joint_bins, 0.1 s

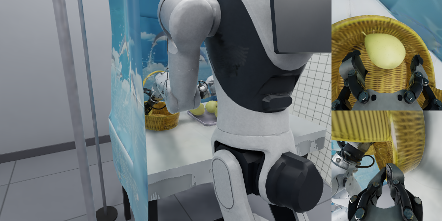R joints -37 -65 22 -57 36 -4 46, 480 15 91, 16 90 -41, -7 -40 -91, 0. L joints 60 -104 -83 -66 72 41 -32, 583 150 57, 67 14 -73, 52 -79 32, 99. Camera -563 546 507, 85 -38 -35, -41 -91 0

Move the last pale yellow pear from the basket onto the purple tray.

128 128 128 127 128 128 128 0 126 128 127 132 127 126 130 212
